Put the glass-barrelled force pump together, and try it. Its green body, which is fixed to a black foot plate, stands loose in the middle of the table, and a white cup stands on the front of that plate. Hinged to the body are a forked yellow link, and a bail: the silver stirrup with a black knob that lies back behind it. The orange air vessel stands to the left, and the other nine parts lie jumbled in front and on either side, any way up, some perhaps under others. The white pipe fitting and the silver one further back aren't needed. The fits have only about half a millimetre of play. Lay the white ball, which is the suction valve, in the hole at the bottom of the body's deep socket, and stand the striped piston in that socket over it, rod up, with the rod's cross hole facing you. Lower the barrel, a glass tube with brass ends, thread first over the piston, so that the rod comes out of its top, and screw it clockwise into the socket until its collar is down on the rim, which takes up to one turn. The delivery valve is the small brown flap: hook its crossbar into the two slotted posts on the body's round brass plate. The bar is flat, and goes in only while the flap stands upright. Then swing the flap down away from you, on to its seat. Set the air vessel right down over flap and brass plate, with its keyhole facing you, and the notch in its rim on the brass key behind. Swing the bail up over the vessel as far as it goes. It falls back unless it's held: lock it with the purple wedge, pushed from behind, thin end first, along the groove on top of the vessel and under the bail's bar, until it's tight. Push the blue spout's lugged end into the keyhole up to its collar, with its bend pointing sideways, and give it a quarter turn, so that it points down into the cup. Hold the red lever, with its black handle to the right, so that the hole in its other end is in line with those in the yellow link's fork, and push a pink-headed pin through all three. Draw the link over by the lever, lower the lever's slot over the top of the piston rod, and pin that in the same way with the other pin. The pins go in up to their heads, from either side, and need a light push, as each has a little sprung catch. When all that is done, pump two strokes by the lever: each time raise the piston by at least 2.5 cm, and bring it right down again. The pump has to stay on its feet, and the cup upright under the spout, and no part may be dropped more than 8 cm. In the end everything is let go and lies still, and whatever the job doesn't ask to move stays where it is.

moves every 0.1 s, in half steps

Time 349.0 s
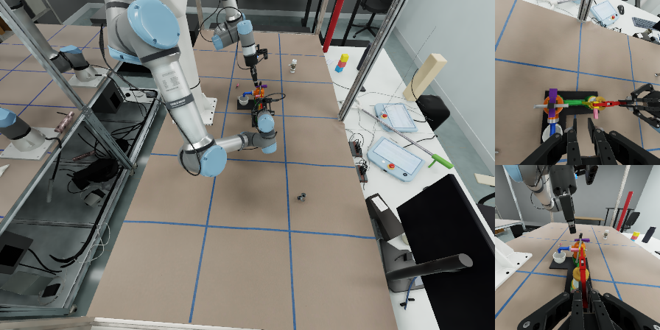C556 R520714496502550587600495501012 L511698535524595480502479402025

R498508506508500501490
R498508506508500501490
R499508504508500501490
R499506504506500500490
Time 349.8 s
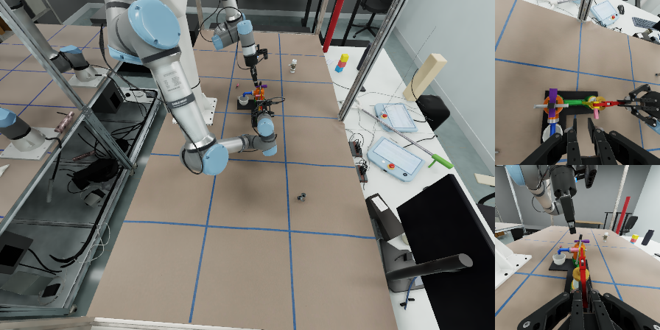C556 R520715496502546589600495500012 L511698535524595481502479402025

R499500504
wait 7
L498504506500504500500
L493514519503514499500
L485530537506528500500
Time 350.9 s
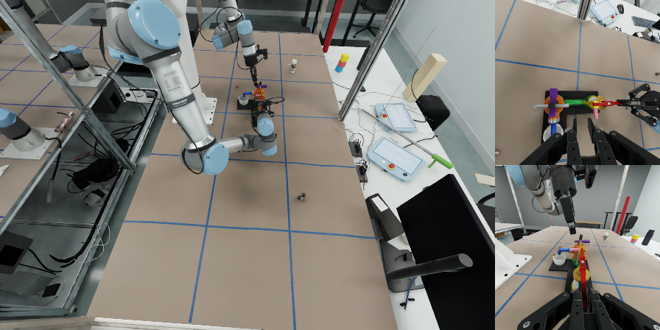C556 R519715496502546589600496500012 L510699536524595480500480402025

L477546560509544499500
L468562584511560498500
L459572604514574497500
L451576620514584497500
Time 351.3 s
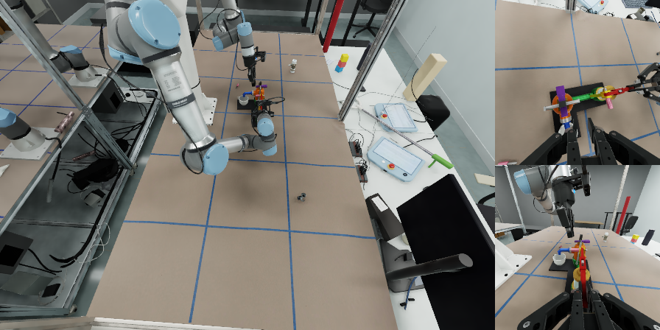C556 R519715496501546589600496501012 L508704543521596480482484403025

L445576631513592494500
L441570634512594496500
L443560630510590495500
L445548618508582494500
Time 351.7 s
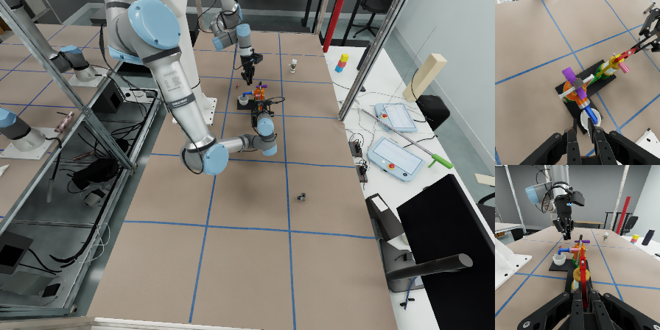C556 R519715496501546589600496501012 L500714561514597479444490418025

L454538600506570496500
L464526576503552497500
L476516549503534499500
L485508529501520498500
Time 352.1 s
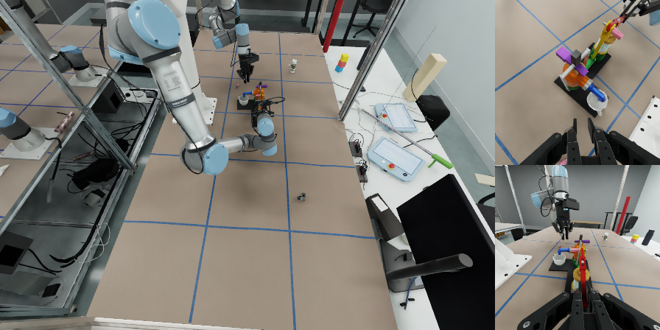C556 R519715496501546589600496501012 L495718571510597478426492434025

L493504514501510498500
L495502507
L499500502
hold
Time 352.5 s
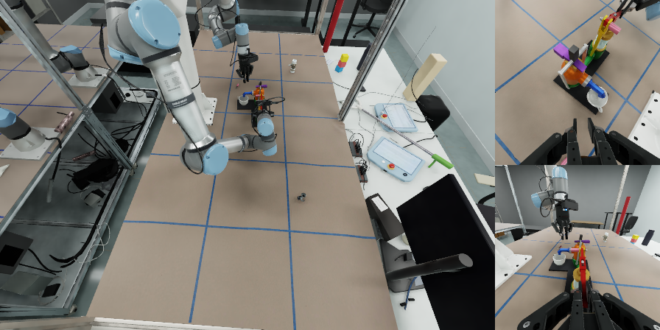C556 R519715496502546589600496501012 L495718572510597478423493436025

L499502504500504500500
L495514515500514500500
L486528533501528498500
L478546556503544499500
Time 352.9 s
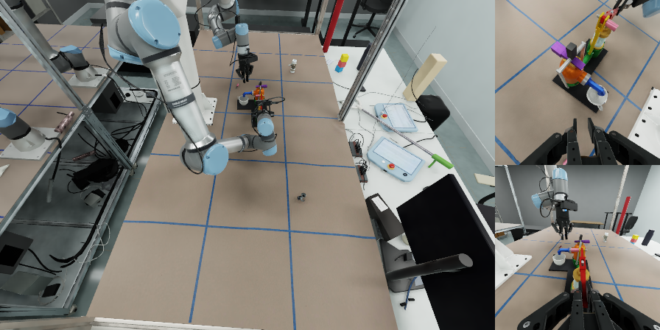C556 R520715496502546589600496500012 L494719574509597477420493440025

L469562580503560497500
L459572602504574495500
L451578618502586494500
L445578631500592494500
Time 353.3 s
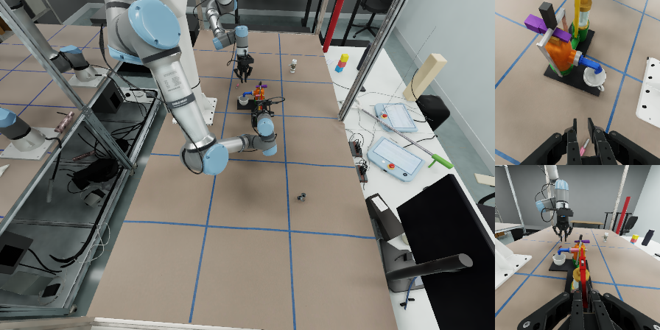C556 R520715496502546589600496500012 L490727585504597476406496466025

L443572637498592493500
L441564634498590493500
L445554625496582492500
L453542608498568495500
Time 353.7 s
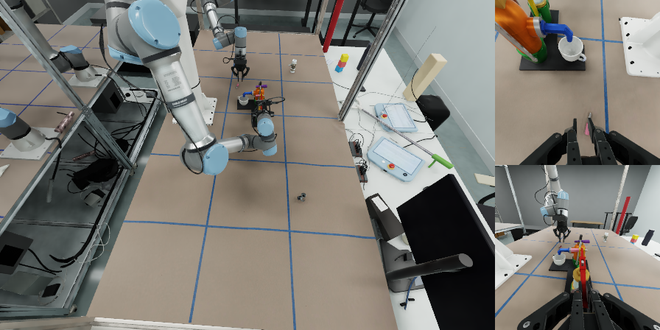C556 R520715496502546589600496500012 L483735600498597475400499503025

L464530583497552497500
L476520555499532497500
L486512533498518499500
L491508518500510500500
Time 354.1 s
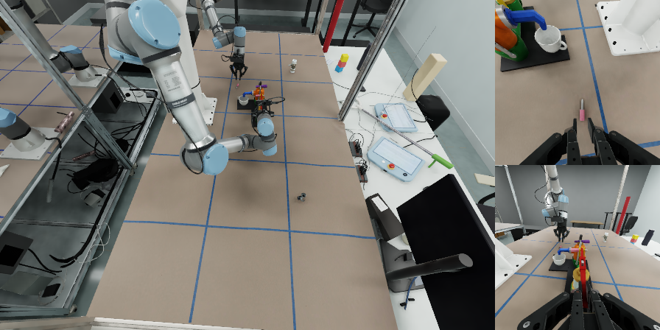C556 R520715496502546589600496500012 L480738608495597475402500519025

L497504509
L498504506
L499502504
hold
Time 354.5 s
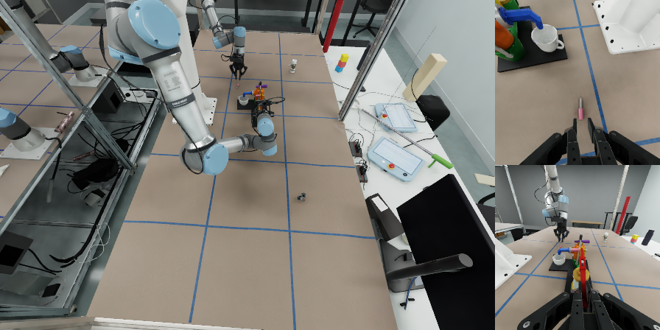C556 R520715496502546589600496500012 L479738609495597475402500521025

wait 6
L499512496
L498522493498504499500
L498534489498508499500
L497540486498510499500
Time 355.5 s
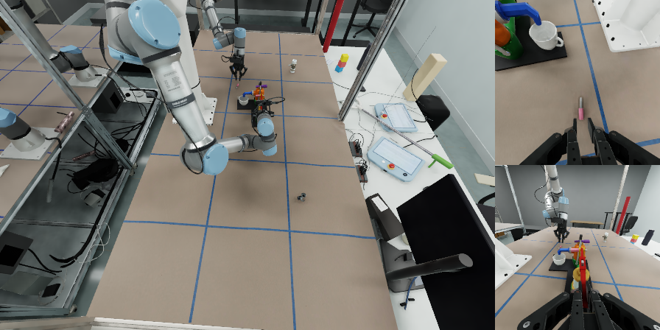C556 R520715496502546589600496500012 L479741609494597475402500522025

L495544485498512499500
L495544485500508500500
L495544485500506500500
L497538486
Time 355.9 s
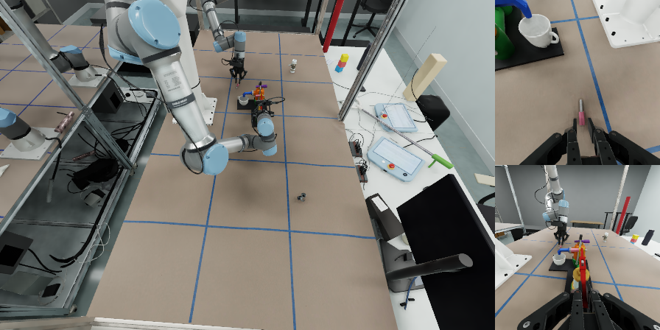C556 R520715496502546589600496500012 L479746607493597475403500525025

L497528490
L498518493
L498510495
L498504495
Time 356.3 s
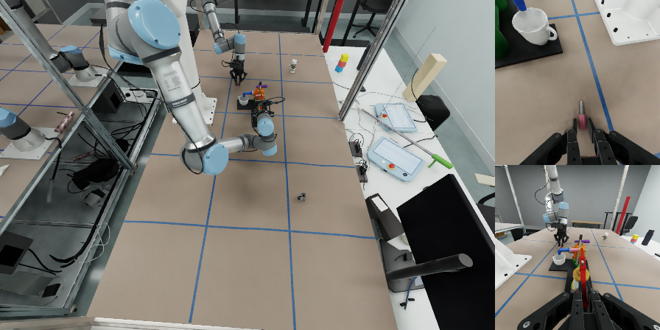C556 R520715496502546589600496500012 L479748607493597476403500526025

L498502495
L499500497
hold
hold
hold
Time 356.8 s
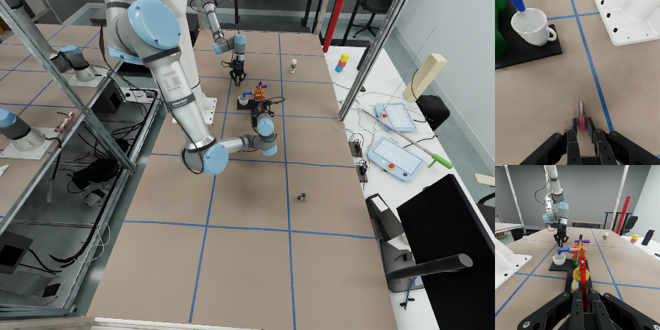C556 R520715496502546589600496500012 L478749606493597475403500526025

L500500500500500500474
L500500500500500500474
L500500500500500500474
hold
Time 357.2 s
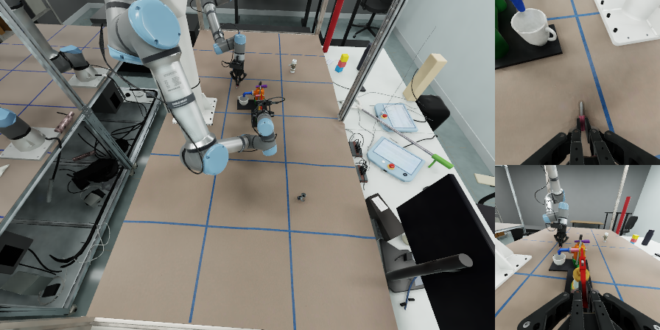C556 R520715496502546589600496500012 L478749606493597475403500526012

L500500500500500500487
L500500500500500500489
L500500500500500500489
L500500500500500500489
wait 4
L500488500
L500476500
L500474500
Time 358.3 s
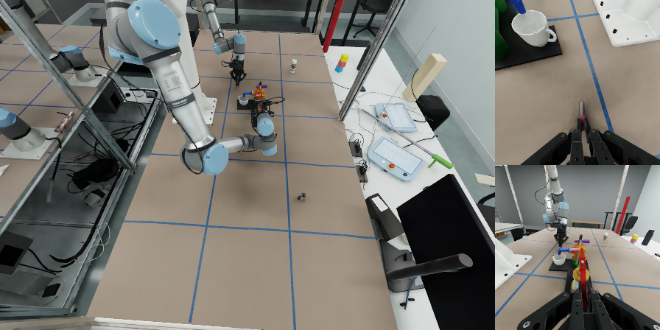C556 R520715496502546589600496500012 L478748606493597475404500526011

L501466503
L501460503
L501456503
L501452503
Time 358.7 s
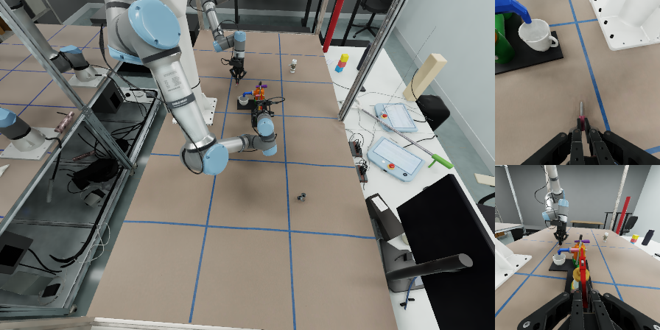C556 R520715496502546589600496500012 L478744606493597475404500526011

L499458502
L500468500
L500480500
L502488501
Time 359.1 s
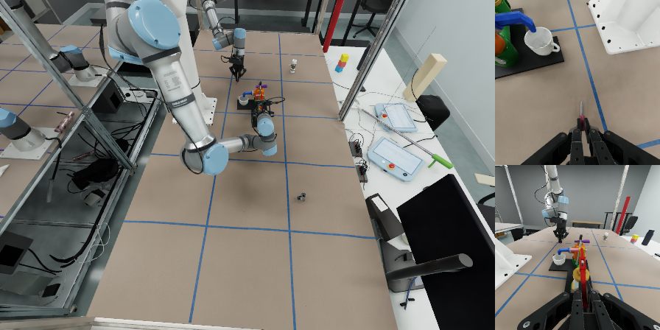C556 R520715496502546589600496500012 L478739606493597475404500526011

L501494503
hold
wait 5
L503500491500496500490
L511496470502486501490
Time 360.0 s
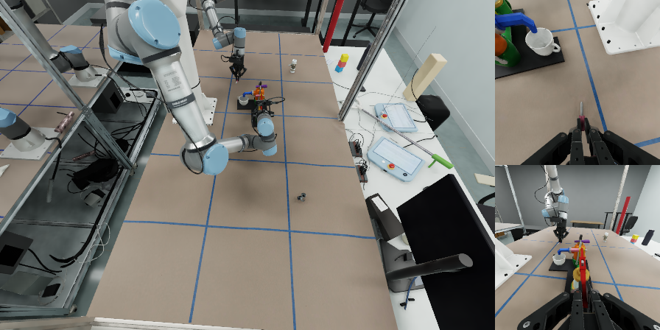C556 R520715496502546589600496500012 L478739606493597475403500526011

L522488438506472502490
L534478400508454503490
L543462367509438503490
L548446341512422502490
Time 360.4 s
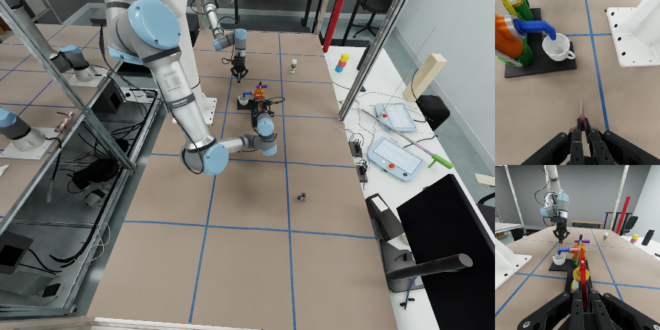C556 R520715496502546589600496500012 L481737598496597477401499513011

L550428325512412502490
L549412320512406502490
L544398324511404500490
L538392340509408499490
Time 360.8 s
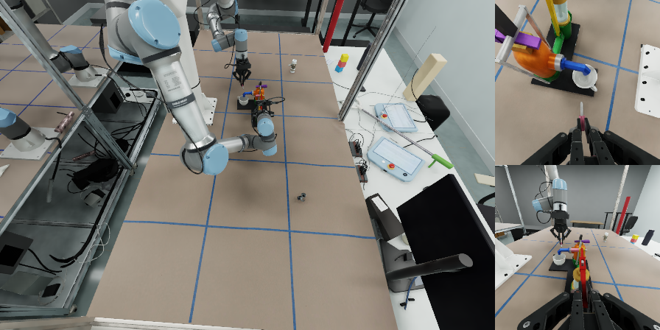C556 R520715496502546589600496500012 L488727575503598483404498472011

L530392362507416498490
L523404389505430498490
L514424418503448499490
L508448448501466498490
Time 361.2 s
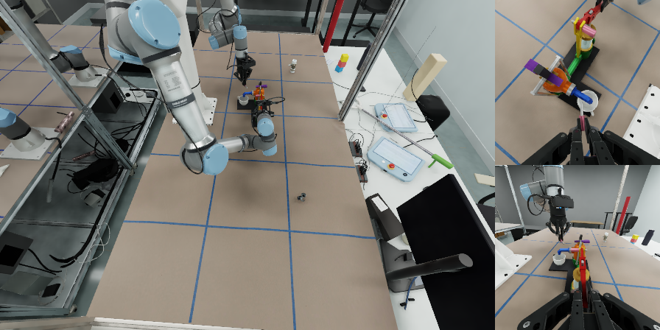C556 R520715496502546589600496500012 L492716561509599487417500444011

L503470469501480498490
L500484483500490500490
L499492491
L498496493
